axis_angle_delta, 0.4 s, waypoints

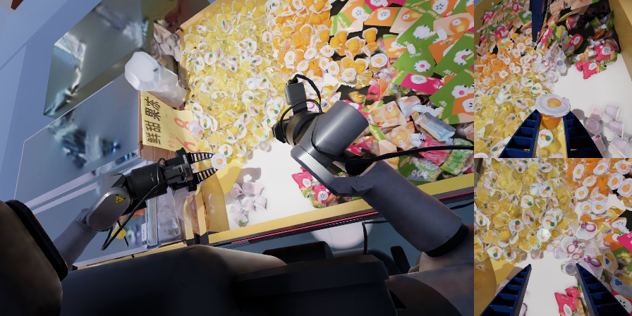R 395 -150 225, 60 31 -73, 1 -92 -38, 63. L 341 79 280, 23 -71 -66, -92 5 -38, 28. Camera 75 -272 853, 37 41 -84, -17 -86 -49

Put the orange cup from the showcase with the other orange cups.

right position: -5.0 2.9 1.8; rotation: 0.39 0.18 0.90 9.9; gripper: 6.4
left position: 1.2 -9.4 -6.0; rotation: -0.92 -0.28 -0.29 8.6; gripper: 2.1
